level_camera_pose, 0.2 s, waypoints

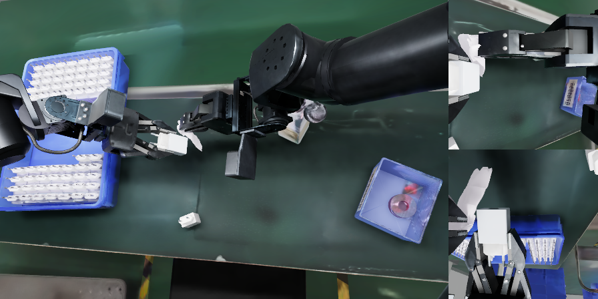R -182 531 222, -87 49 6, -49 -87 2, 9. L -229 536 185, 67 74 -4, -6 0 -100, 36. Camera 715, -19 94 29, 98 19 0
R455633305413549506451413502009 L443634296567574496494500400036

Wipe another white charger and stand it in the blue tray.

R455633304413549506451413502000 L442635297567574497494501400000
